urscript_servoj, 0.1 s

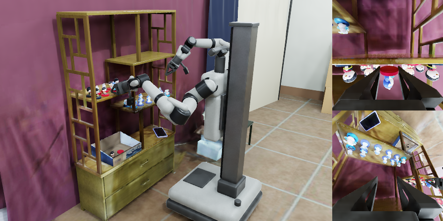R joints 23 132 96 -127 7 -48 -49, 370 -29 682, 53 27 -81, -45 89 0, 48. L joints 41 82 87 -128 -67 -47 -18, 461 373 643, 92 0 -39, 0 100 0, 44. Camera -720 1542 1115, 54 -77 -34, -82 -57 0
servoj([0.4042, 2.3057, 1.6785, -2.2224, 0.1173, -0.8394, -0.8479]) # right
rq_move(119) # right
servoj([0.7228, 1.4347, 1.5144, -2.2309, -1.1657, -0.8153, -0.3187]) # left
rq_move(131) # left

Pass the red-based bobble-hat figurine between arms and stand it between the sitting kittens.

servoj([0.4118, 2.2115, 1.6369, -2.2465, 0.1499, -0.9188, -0.8852]) # right
rq_move(107) # right
servoj([0.7274, 1.4723, 1.4698, -2.2144, -1.1995, -0.7642, -0.2969]) # left
rq_move(159) # left
